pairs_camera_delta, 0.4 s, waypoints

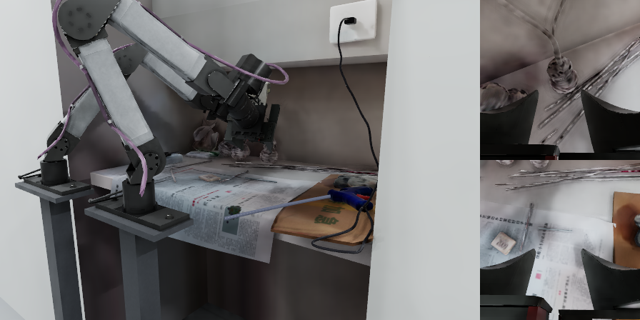R 42 -38 874, 34 31 89, 92 9 -38, 75. L 60 -74 1179, 79 31 53, 51 13 -85, 70. Camera 258, 0 -98 -20

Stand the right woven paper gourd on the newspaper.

R: position x=+0 y=+0 z=+0 rotation rx=+0.0 ry=+0.0 rz=-0.1 grip=+1 | L: position x=+49 y=+11 z=+33 rotation rx=-0.3 ry=-0.1 rz=+0.4 grip=-1
